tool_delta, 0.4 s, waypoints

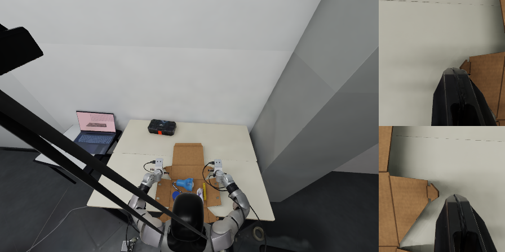R 191 970 493, -1 73 69, 100 1 1, 0. L -199 960 494, 1 72 69, 100 0 -1, 0. Camera 1034, 0 72 69, 100 0 0

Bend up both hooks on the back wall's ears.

R495499538499501499500 L488500542502500501500
